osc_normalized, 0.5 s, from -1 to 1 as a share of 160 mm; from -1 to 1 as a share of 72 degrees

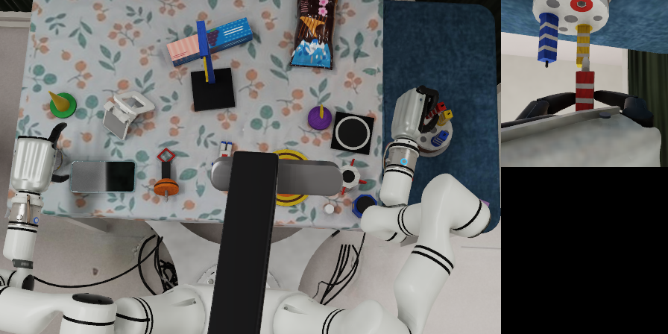R 477 -407 144, 22 -84 -50, 96 27 -2, 17, tips -4 82 128, -2 123 134, -12 91 82, -30 90 78, -49 95 76. L 350 408 132, 44 -40 -80, 88 1 48, 105, tips 14 36 132, 14 156 141, 22 87 83, 39 88 76, 57 95 71. Camera 70 -19 1449, 20 1 -98, 5 -100 0

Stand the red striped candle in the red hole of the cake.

[-0.037, 0.011, -0.266, -0.177, -0.056, 0.107, 1.00, 0.000, 0.000, 0.000, 0.000, 0.000, 0.000, 0.000, 0.000, 0.000, 0.000, 0.000, 0.000, 0.000, 0.000, 0.000, 0.000, 0.000, 0.000, 0.000, 0.000, 0.000, -1.00, 0.000, 0.000, 0.000, 0.000, 0.000, 0.000, 0.000, 0.000, 0.000, 0.000, 0.000, 0.000, 0.000, 0.000, 0.000]
